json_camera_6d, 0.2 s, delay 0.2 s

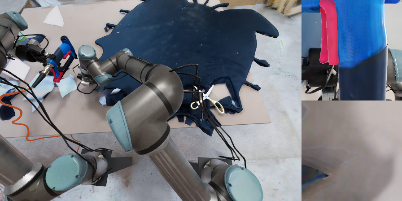R -406 -112 863, -38 34 86, -93 -17 -34, 0. L -486 -202 668, 97 25 3, 13 -43 -89, 48. Camera 741, -5 -39 -92
{"right": {"position": [-0.406, -0.112, 0.863], "rotation": [-0.033, 0.923, -0.384, -0.926, -0.173, -0.336], "gripper": 0.000}, "left": {"position": [-0.486, -0.202, 0.668], "rotation": [0.207, -0.867, 0.452, 0.135, -0.433, -0.891], "gripper": 0.048}}

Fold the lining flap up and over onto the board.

{"right": {"position": [-0.404, -0.115, 0.867], "rotation": [-0.033, 0.921, -0.387, -0.926, -0.174, -0.334], "gripper": 0.000}, "left": {"position": [-0.486, -0.202, 0.668], "rotation": [0.207, -0.867, 0.453, 0.134, -0.433, -0.891], "gripper": 0.008}}
